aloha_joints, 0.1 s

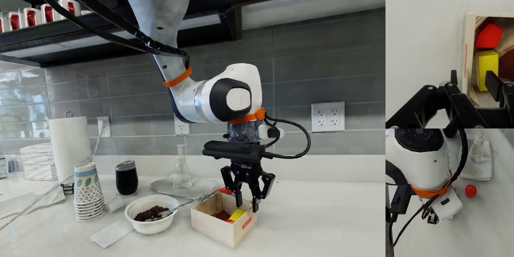R joints -13 13 -10 -136 4 149 -12, 471 -199 77, 0 0 -100, 24 97 0, 37. Camera -17 -312 333, 88 46 -11, 46 -89 -7
[-0.228, 0.221, -0.166, -2.370, 0.075, 2.596, -0.216, 0.44]

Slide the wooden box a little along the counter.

[-0.233, 0.281, -0.160, -2.353, 0.093, 2.634, -0.232, 0.44]
